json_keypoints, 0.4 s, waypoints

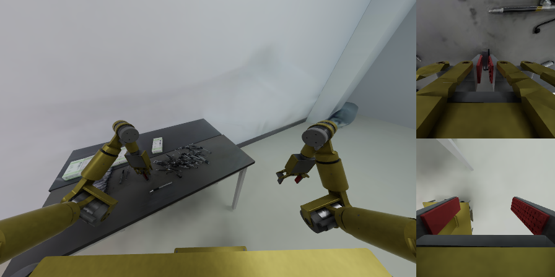R 414 -430 55, 1 -1 -100, 1 -100 1, 83. L 485 367 36, -1 1 -100, -7 -100 -1, 11. Base. Camera 58 -4 637, 80 0 -60, -2 -100 -2
{"right": {"points": [412.1, -428.3, 174.7, 413.3, -378.2, 54.2, 414.2, -481.1, 55.3]}, "left": {"points": [486.6, 365.2, 155.6, 484.3, 351.6, 35.4, 486.4, 382.1, 35.8]}, "base": [0.0, 0.0, 0.000]}

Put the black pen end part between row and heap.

{"right": {"points": [412.2, -428.4, 174.8, 413.4, -378.3, 54.2, 414.2, -481.2, 55.4]}, "left": {"points": [501.3, 401.8, 192.3, 496.8, 391.1, 72.2, 505.4, 415.2, 72.4]}, "base": [0.0, 0.0, -0.001]}
